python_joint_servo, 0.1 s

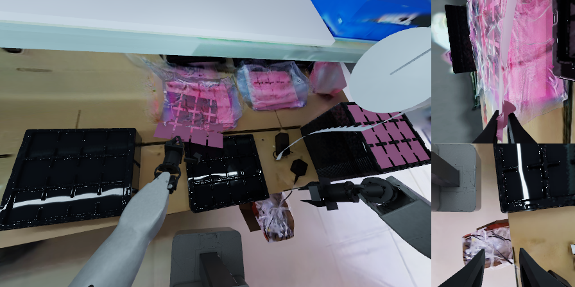R joints -4 -56 34 106 11 -24 63, 402 -253 210, -1 35 -93, 100 0 -1, 35. L joints 10 30 -40 -70 -50 13 -7, 645 217 126, 92 -14 -36, -36 5 -93, 9. Torso joints -65. Base. Camera 389 187 739, 36 -19 -91, -4 -98 19
right.servo_j([-0.066, -0.985, 0.598, 1.848, 0.196, -0.418, 1.103])
right.gripper.move(0.035)
left.servo_j([0.176, 0.518, -0.690, -1.230, -0.872, 0.234, -0.117])
left.gripper.move(0.009)
torso.move(-0.065)
base.move(0.000, 0.000, 0.000)

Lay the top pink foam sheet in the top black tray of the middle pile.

left.servo_j([0.122, 0.517, -0.694, -1.332, -0.883, 0.356, -0.081])
left.gripper.move(0.000)
